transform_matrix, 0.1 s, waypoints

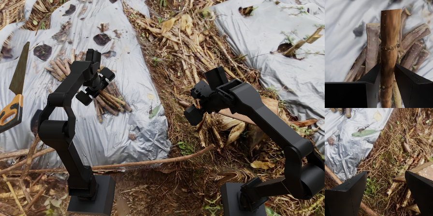R 294 -98 205, 37 38 -84, 72 -70 0, 55. L 421 339 117, 33 14 -93, 80 -57 20, 16. Camera -137 15 838, 55 3 -83, 5 -100 0
right matrix: 0.591 0.715 0.373 0.294 0.604 -0.699 0.384 -0.098 0.535 -0.001 -0.845 0.205; gripper: 0.055
left matrix: 0.504 0.798 0.330 0.421 0.809 -0.570 0.141 0.339 0.301 0.196 -0.933 0.117; gripper: 0.016

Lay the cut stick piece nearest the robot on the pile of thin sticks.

right matrix: 0.588 0.717 0.376 0.294 0.605 -0.697 0.385 -0.098 0.538 0.001 -0.843 0.205; gripper: 0.054
left matrix: 0.502 0.800 0.329 0.420 0.813 -0.566 0.135 0.340 0.294 0.200 -0.935 0.111; gripper: 0.000
